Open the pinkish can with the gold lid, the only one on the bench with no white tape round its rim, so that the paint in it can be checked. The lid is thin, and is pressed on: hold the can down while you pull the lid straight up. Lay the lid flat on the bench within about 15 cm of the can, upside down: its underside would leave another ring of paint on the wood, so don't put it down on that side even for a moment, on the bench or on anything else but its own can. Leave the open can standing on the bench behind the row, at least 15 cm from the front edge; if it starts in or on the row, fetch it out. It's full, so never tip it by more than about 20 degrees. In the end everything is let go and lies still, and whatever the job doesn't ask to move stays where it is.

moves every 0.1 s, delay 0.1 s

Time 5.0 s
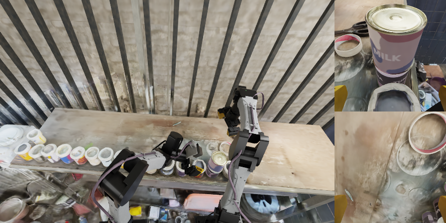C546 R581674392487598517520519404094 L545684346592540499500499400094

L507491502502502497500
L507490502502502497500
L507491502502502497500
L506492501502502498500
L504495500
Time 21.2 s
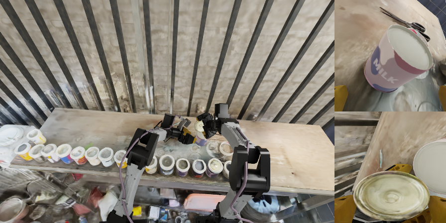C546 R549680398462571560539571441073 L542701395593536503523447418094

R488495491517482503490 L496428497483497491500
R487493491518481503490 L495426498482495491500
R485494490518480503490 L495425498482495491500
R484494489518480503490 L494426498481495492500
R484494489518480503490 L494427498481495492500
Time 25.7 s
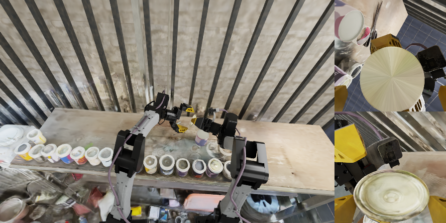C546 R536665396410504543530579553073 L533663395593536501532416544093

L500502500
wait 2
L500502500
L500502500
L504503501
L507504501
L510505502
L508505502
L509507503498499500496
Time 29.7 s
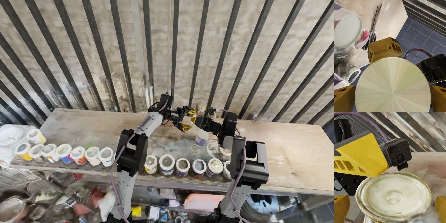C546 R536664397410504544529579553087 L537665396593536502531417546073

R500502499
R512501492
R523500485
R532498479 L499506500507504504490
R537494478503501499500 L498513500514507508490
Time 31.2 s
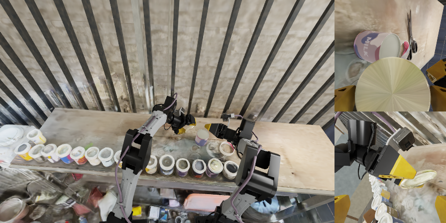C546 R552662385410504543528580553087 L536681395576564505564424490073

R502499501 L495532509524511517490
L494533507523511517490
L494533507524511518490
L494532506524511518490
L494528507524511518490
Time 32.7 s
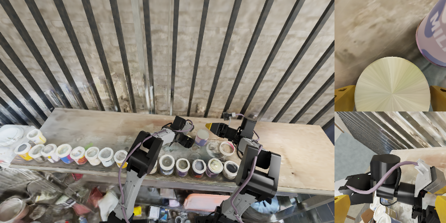C546 R552661385410503543529579554087 L533713396546581538569495428073

L497500506507501504490
L497503504505500503490
L498505503504500503490
L498507502503500503490
L497506502503500503490
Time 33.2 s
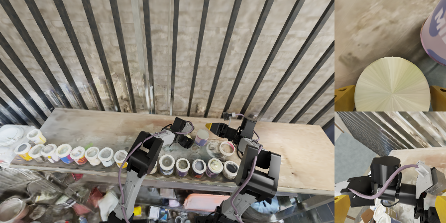C546 R552661385410503543529579554087 L533714397545579541568500427073

L497506501502500503490
L497506501501500503490
L497506501501499503490
L497505501501499503490
L497506501500499503490
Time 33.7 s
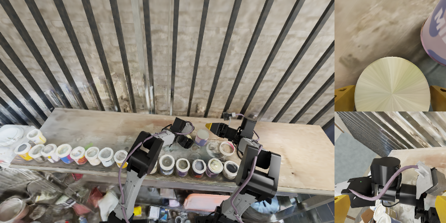C546 R552661385410503543529579554087 L533714398545579542567501426073

L497505500
L498505500
L499504500
L499504499
L500504499
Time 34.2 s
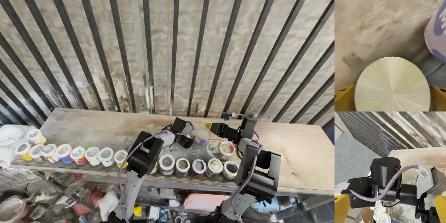C546 R552661385410503543528579554087 L532714398543579543568503427073

L500504499
L500504499
L500504499
L500503499
L500503499
L500503500
L500503500
L500503499
L500503499
L500503499
L500503499500500500514
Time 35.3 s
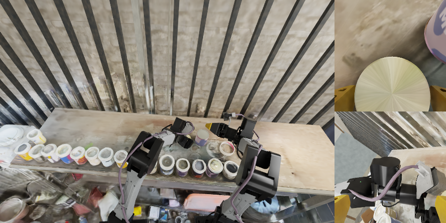C546 R552662386410503543528579554088 L532714398543579543568503427073

L500503500500500500514
L499503500500500500510
L498503500
L498503501
L498503500
L494486497
L491469493
L487450488
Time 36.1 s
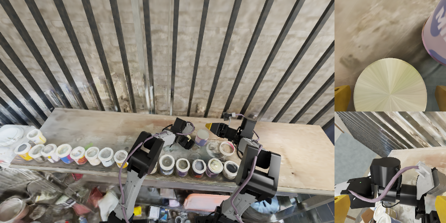C546 R552662386410503543528579554088 L532714397543580542567503426086

L485432486
L483415489506500496500
L490420500510500494500
L488416499511500493500
L491438498508501495500
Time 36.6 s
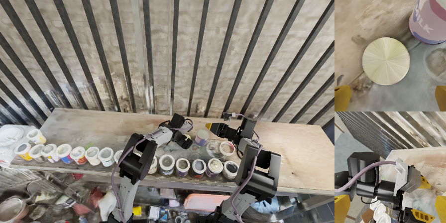C546 R552662386410503543528579554088 L526700390540584538568501427086

L495451500507501495500
L498460503508501495500
L499464503507501496500
L499464503507501496500
L499464503507501495500
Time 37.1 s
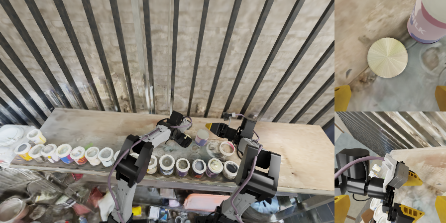C546 R552662386410503543528579554088 L525697389540584538568501427086

L500465504507501495500
L500472503506501496500
L501484502504501498500
L501495501
hold
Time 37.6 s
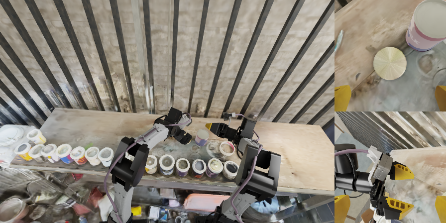C546 R552662386410503543528579554088 L525688390543580542567502426086

hold
hold
hold
hold
hold
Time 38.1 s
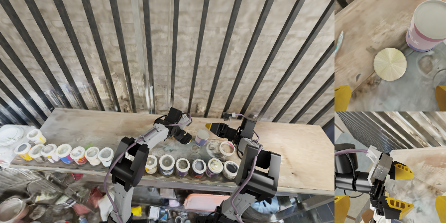C546 R552662386410503543528579554088 L525688390544579542567503426086

hold
hold
hold
hold
hold
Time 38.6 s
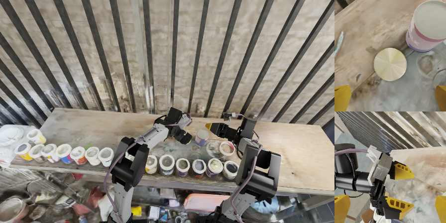C546 R552662386410503543528579554088 L525688390544579543567503426086

hold
hold
hold
hold
hold
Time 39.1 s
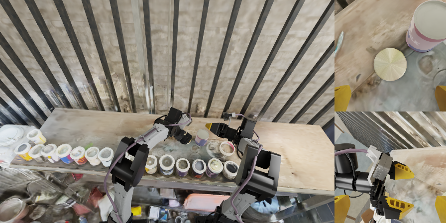C546 R552662386410503543528579554088 L525688390544579543567503426086

done
